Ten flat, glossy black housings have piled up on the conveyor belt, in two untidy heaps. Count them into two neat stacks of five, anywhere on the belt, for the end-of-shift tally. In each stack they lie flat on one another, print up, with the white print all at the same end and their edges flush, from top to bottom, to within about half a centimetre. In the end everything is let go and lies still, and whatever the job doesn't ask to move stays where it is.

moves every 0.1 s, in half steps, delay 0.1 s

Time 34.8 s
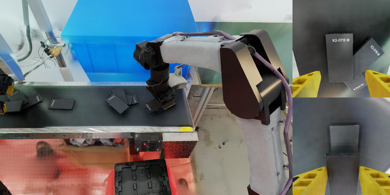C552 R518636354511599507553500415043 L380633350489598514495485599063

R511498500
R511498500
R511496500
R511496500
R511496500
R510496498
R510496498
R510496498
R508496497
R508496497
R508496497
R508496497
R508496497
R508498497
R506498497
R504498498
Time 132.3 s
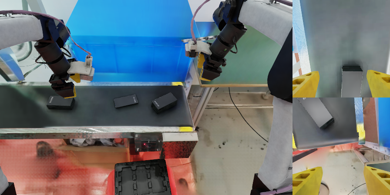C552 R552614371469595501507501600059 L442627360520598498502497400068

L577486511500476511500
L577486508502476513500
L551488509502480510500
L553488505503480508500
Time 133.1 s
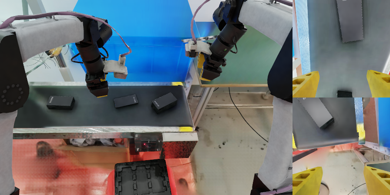C552 R552614371469595501507501600059 L467626361511599501517499401068

L564486496507480507500
L569486496509480505500
L548486501507484504500
L538496500506486503500
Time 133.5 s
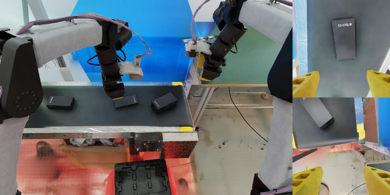C552 R552614371469595501507501600059 L479625359508600504522502403068

L529504504504486501500
L516520512500490500500
L511526518500494497500
L507526520
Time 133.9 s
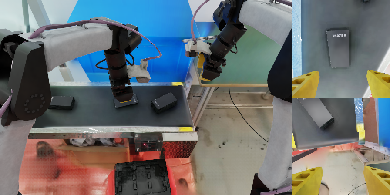C552 R552614371469595501507501600059 L483628357506600503526501404068

L509520519501498493500
L509516517502498491500
L508512512501500493500
L506514511501500493500
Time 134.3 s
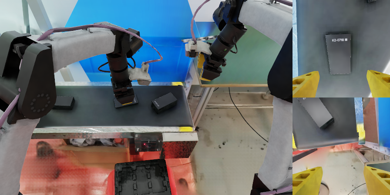C552 R552614371469595501507501600059 L484631358507600502527500404068

L503514511
L502518513500500494500
L502522513497500494500
L500518511
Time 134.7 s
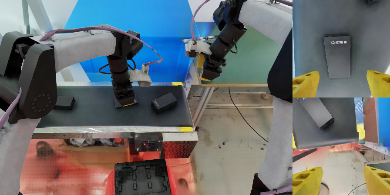C552 R552614371469595501507501600059 L484633358508600501527499404068

L500508511
L502498513503500494500
L503494514505500494500
L502494513504500496500
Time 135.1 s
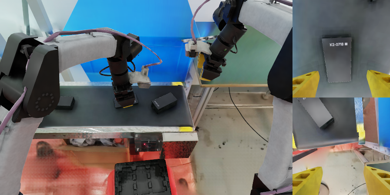C552 R552614371469595501507501600059 L484636358508600499527497404068

L500496511
L500494511
L502494510
L500494511
L500494511
L500494511
L502494510
L500494511
L502494510
L502494510
L505506510
L505516510504500498500
L506522508
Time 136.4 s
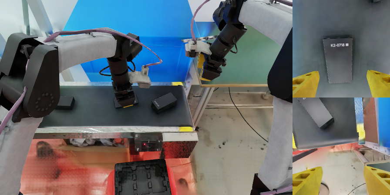C552 R552614371469595501507501600059 L484636358509600500527497404068

L505526507
L505526507504500501500
L505524507
L502520507
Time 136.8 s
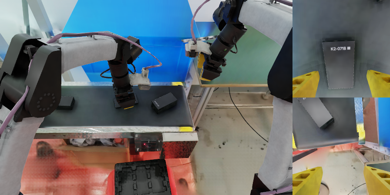C552 R552614371469595501507501600059 L485639358509600500527498404068

L502520510
L500522508
L502518507
L500514506
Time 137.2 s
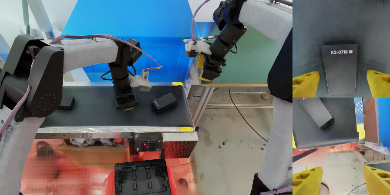C552 R552614371469595501507501600059 L485642359509600501527498404068

L500508506
L500506506
L499506504
L499506504
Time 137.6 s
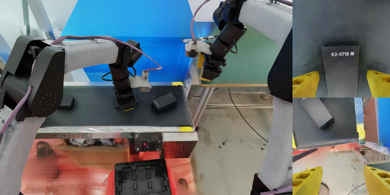C552 R552614371469595501507501600059 L485642359509600501527499404068

L499504501
L500504503
L499504501
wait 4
L500502503501498501466
L501502501501498501466
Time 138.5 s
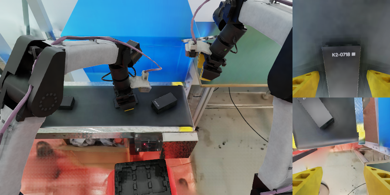C552 R552614371469595501507501600059 L485643359509600502528499404060

L501500501501498501481
L501500499500500500491
L501500499500500500491
L501500499500500500491
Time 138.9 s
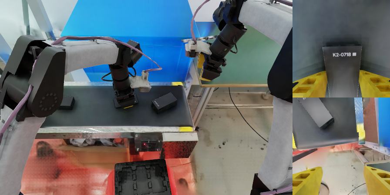C552 R552614371469595501507501600059 L485643360508600502528500404043

L501488499
L503476500
L492450503501498501490
L483424506501494501490
L458420510504486504490
L433422511506480505490
L410422512506474508490
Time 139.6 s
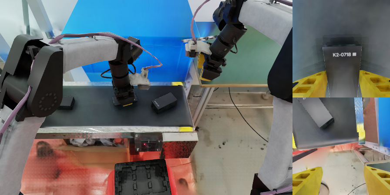C552 R552614371469595501507501600059 L483639360506600502531500405043

L427430512506480505490
L428436507507478507490
L426444500507478507490
L415446495507474510490
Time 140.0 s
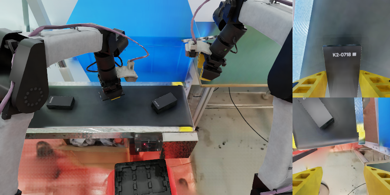C552 R552614371469595501507501600059 L471634362501600503542502409043

L414442497509474508490
L411440502510474509490
L441446503510448504490
L469454501510422498490
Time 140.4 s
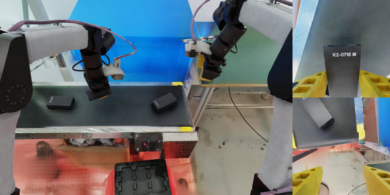C552 R552614371469595501507501600059 L458632361496600504554505416043

L489462498511388494490
L496464496512364490490
L497464497514346488490
L497462497514336488490
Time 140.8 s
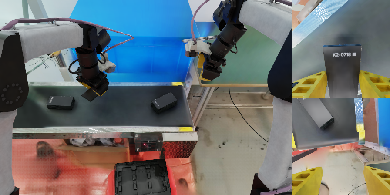C552 R552614371469595501507501600059 L456631362494600504588507453043

L497460500515332487490
L497460500515330487490
L497460500515330487490
L497460500515328487490
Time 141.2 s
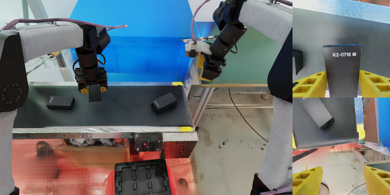C552 R552614371469595501507501600059 L456631362494600503595505530043

L499460499514340488490
L499460499515354489490
L476456497514392494490
L453452495511424500490
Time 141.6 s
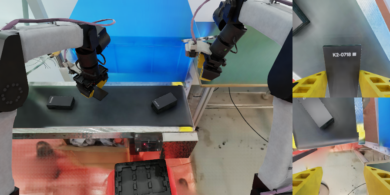C552 R552614371469595501507501600059 L456631362494600503550500587043

L430448490512448505490
L409444490512458508490
L405446486510464512490
L404448483512468514490
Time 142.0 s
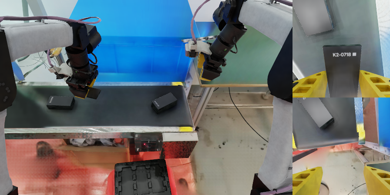C552 R552614371469595501507501600059 L447629360492600503524499597043

L408450478511470515490
L413454474508474515490
L437458486509482511490
L450468487507486510490
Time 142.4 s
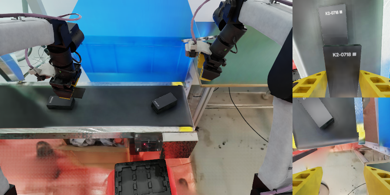C552 R552614371469595501507501600059 L435626357486599503509498600043

L457476485505488507490
L467490489503490503490
L476494497503494500490
L485496502
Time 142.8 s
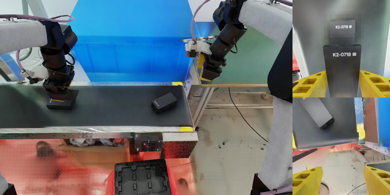C552 R552614371469595501507501600059 L430627355484599501504500600043

L494498503504500498490
L496500502503500497490
L497502500501500496490
L496506499500500494490
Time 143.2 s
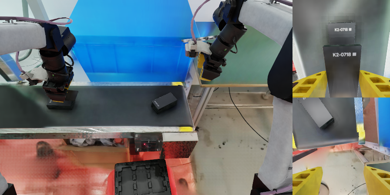C552 R552614371469595501507501600059 L429629355485599502503498600043

L494510497
L494508497
L494504497
L494500497
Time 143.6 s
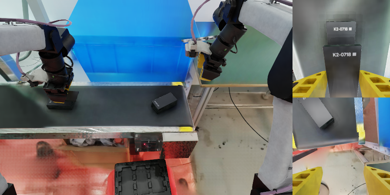C552 R552614371469595501507501600059 L430630356487599502502498600043

L494498495
L494498495
L493498493
L494498495
L494498495
L493498493
L493498493
L493498493
L494498495
L494498495
L494496495
L494498495
L483502495496502499490
L471508496
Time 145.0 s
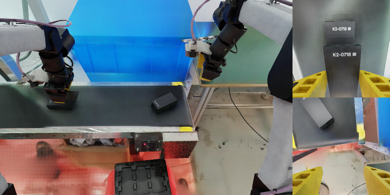C552 R552614371469595501507501600059 L429631356487599503502498600043

L466510496494502497490
L471510496494502497490
L481510497497504497490
L489510498497504497490
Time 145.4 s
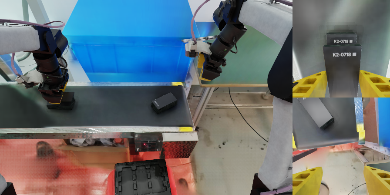C552 R552614371469595501507501600059 L425632356488599501501499600043

L489512498
L489508500
L490510499497502497490
L491512498
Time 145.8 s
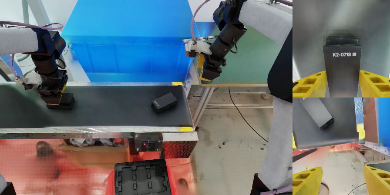C552 R552614371469595501507501600059 L423634356489599500502500600043

L494510497
L496506496
hold
hold
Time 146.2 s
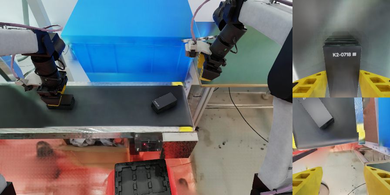C552 R552614371469595501507501600059 L423635356490600500502501600043

L497498497
L497498497
L497498497
L497498497
L497498497
L497498497
L497498497
hold
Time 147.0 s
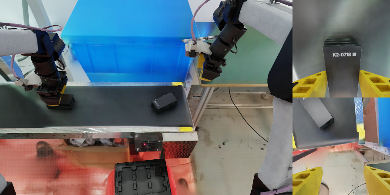C552 R552614371469595501507501600059 L423635356490600500503501600043

hold
hold
hold
L500498497500500500521
L501498499500500500521
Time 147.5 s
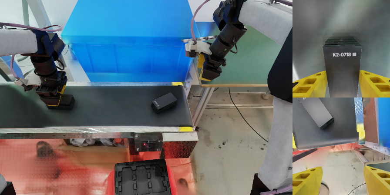C552 R552614371469595501507501600059 L423635356490600499503501600046

L500498500500500500515
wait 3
L501490501
L500480503
L502458504
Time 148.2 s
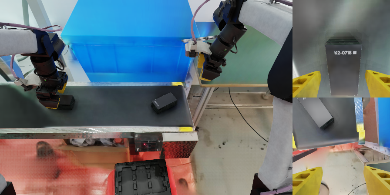C552 R552614371469595501507501600059 L422635355490600498503502600063

L503436506
L514410505
L527390500
L529396494503500500495
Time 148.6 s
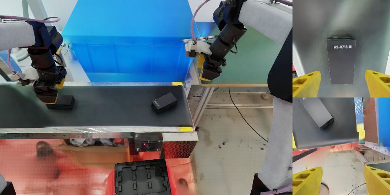C552 R552614371469595501507501600059 L423628357490600498503502600063

L532412489503500500495
L523442481
L512462484
L505470491
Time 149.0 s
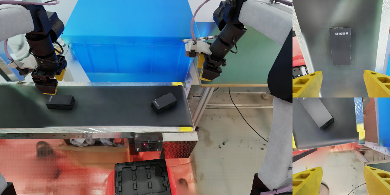C552 R552614371469595501507501600059 L426619356490599497504503600059

L506472497506496500500
L506472503508496500500
L506472503508496500500
L506472505510498498500
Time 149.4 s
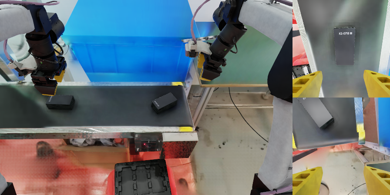C552 R552614371469595501507501600059 L426619355490599495504505600059

L506472505510498498500
L506472505510498498500
L506472505510498498500
L506472505508498500500
L506472505510498501500
L506472505510498501500
L506472505510498501500
L506472505510498501500
L506472505510498501500
L506472505510498501500
L506472505508498500500
L503474506508500500500
L502480504507500501500
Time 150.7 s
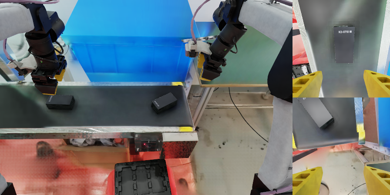C552 R552614371469595501507501600059 L427617355490599497503504600059

L499488501
L500492500
L500492500
L500492500
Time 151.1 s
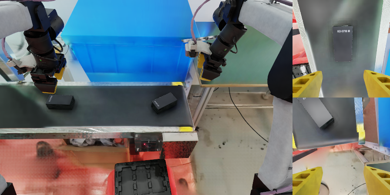C552 R552614371469595501507501600059 L427616356491600498503502600059

L500492500
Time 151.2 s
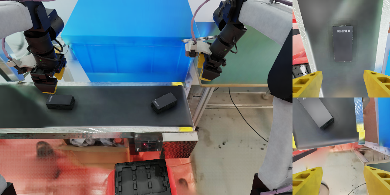C552 R552614371469595501507501600059 L427616356491600498503502600059

done
